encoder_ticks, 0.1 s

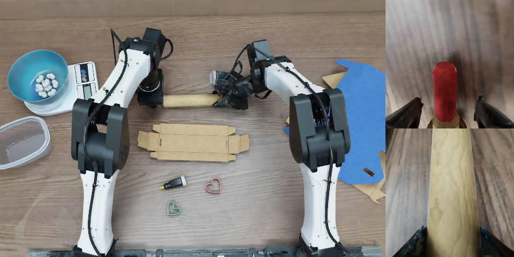R joints 12 138 98 -39 -46 -74, 451 -46 21, -2 73 -68, 100 1 -2, 36. L joints -13 139 115 -67 1 -103, 452 138 28, -1 -1 -100, 100 -1 -1, 40. Camera 26 22 900, 36 0 -93, -2 -100 -1
2182,3617,3167,1599,1525,1200,36,1895,3630,3361,1287,2056,874,40

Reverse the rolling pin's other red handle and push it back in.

2182,3617,3167,1598,1526,1199,26,1895,3643,3360,1287,2051,869,40
